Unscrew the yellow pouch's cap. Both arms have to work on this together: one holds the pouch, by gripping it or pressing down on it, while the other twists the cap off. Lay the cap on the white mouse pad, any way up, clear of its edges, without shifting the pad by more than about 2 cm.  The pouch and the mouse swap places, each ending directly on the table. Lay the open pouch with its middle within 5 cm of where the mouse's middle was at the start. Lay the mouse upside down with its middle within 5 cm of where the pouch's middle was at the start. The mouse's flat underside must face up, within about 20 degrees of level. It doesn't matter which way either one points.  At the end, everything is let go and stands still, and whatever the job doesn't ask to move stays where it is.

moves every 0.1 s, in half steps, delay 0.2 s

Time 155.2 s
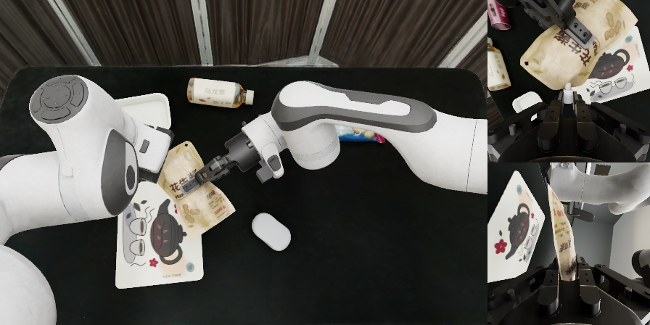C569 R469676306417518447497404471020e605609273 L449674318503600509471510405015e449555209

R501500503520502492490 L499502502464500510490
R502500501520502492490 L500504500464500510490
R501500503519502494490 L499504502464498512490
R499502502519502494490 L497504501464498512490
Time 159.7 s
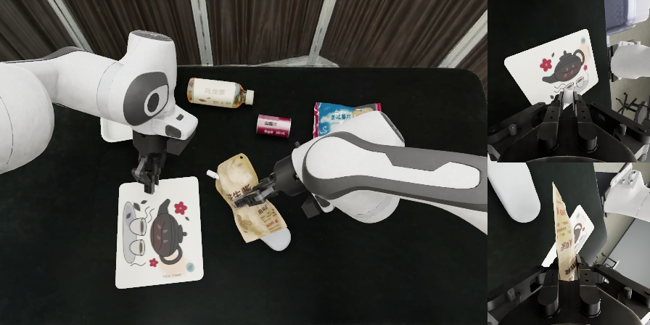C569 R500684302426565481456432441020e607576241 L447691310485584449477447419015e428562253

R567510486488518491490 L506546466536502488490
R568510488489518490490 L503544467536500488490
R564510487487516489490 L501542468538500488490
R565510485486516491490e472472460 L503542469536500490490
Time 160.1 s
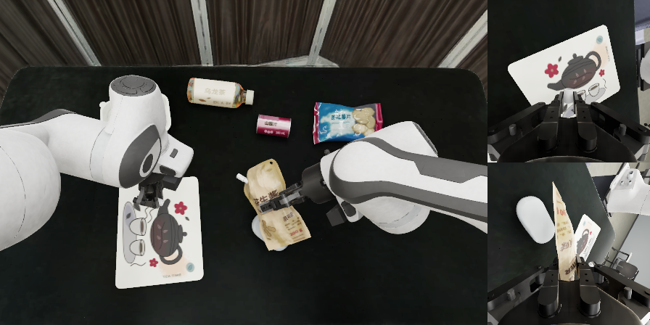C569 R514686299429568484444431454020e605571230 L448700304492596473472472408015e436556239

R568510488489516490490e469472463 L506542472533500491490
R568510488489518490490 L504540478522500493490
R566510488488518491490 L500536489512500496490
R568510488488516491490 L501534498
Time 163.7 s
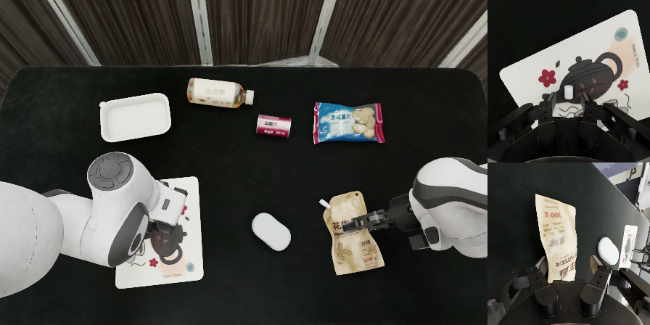C569 R565708291437577488425436486074e602567225 L448712299500600500471500404042e437556236

R521500506 L508424496
R521500506 L501444498
R519476505 L499472502
R518454502 L502488501
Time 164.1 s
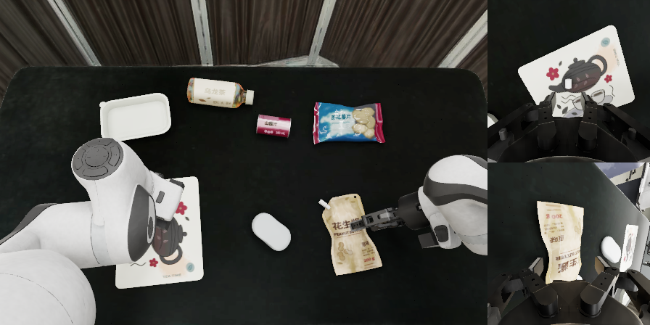C569 R570708292436576488425435486085e603568225 L448696298499600500471500404042e451555213

R511460500e452470491 L503502497
R507466498e449472499 L503502499
R503470503
R510464502
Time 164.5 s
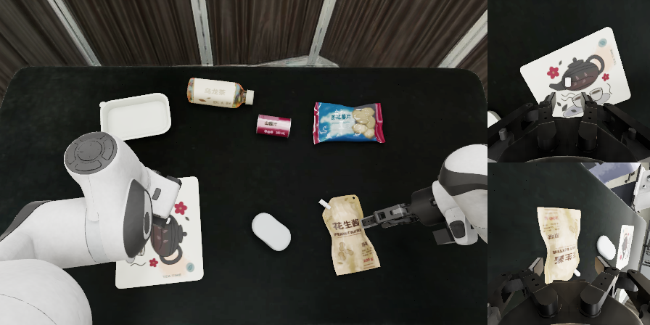C569 R573701293437576488425435486085e597564223 L448694298500600500471500404042e451555209

R510472502
R504480499
R502484501
R504482499
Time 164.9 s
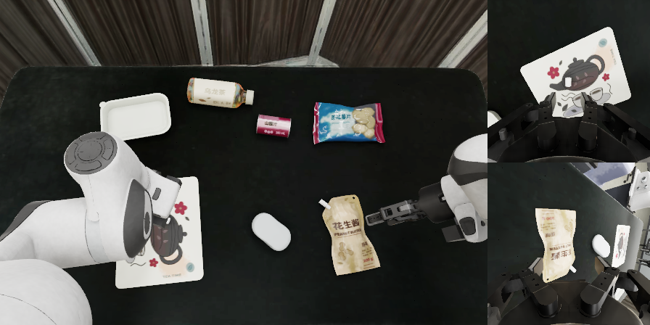C569 R575696293436576488425435486085e590560223 L448694298500600500471500404042e451555209

R504484501
R504486501
R504486501
R504486499e471490504
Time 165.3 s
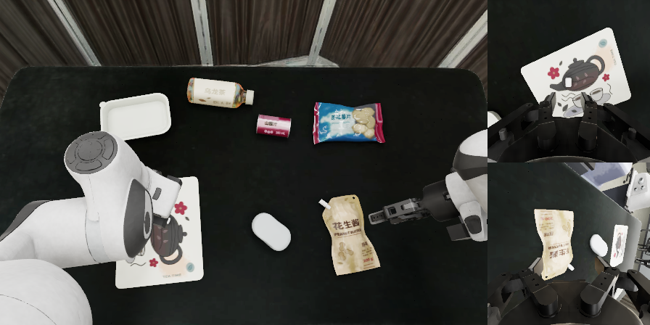C569 R575693293436576488425435486085e586559222 L449694298500600500471500404042e451555209

R502492501e476494506
hold
hold
hold
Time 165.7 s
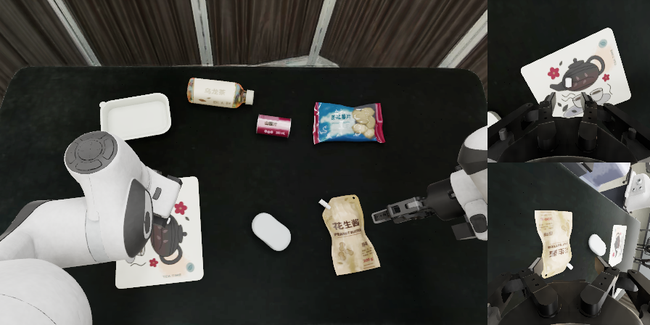C569 R576691293437576488425435486085e582558223 L449694298500600500471500404042e451555209

hold
hold
hold
hold
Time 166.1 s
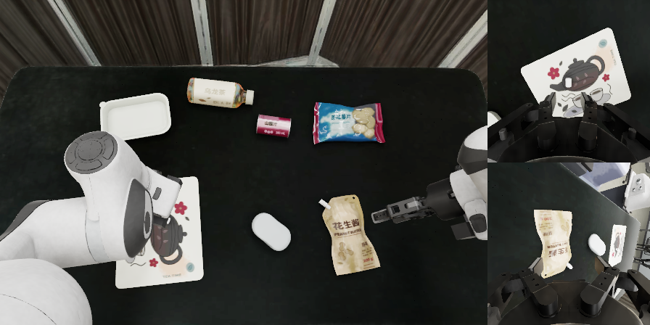C569 R576691293436576488425435486085e582558223 L449694298500600500471500404042e451555209

hold
hold
hold
hold
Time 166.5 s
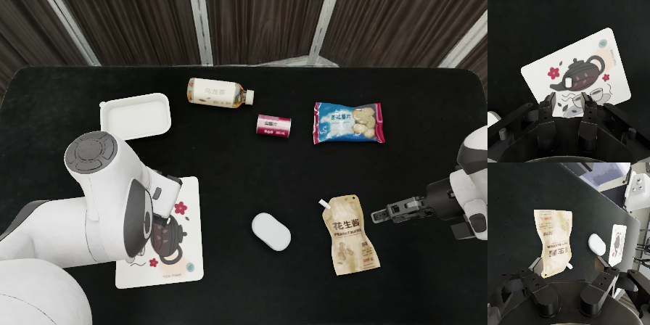C569 R576691293436576488425435486085e582558223 L449694298500600500471500404042e451555209

hold
hold
hold
hold
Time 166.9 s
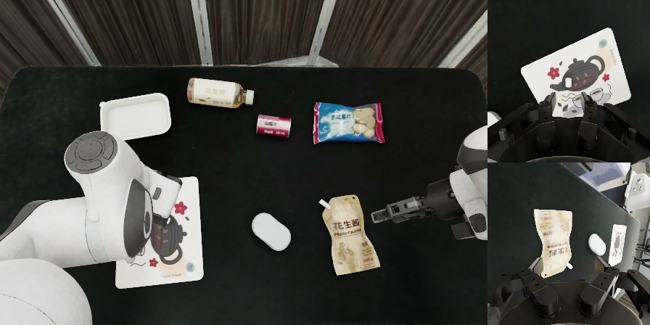C569 R576691293436576488425435486085e582558223 L449694298500600500471500404042e451555209

hold
hold
hold
hold
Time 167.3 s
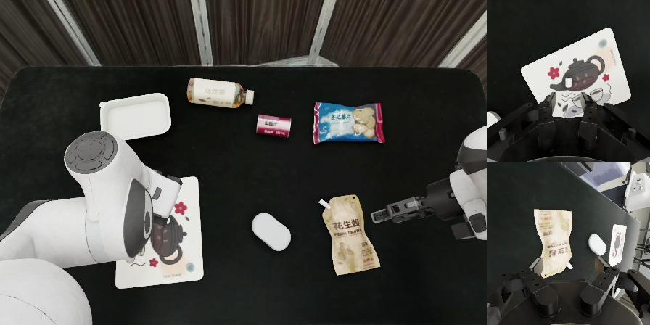C569 R576691293436576488425435486085e582558223 L449694298500600500471500404042e451555209

done
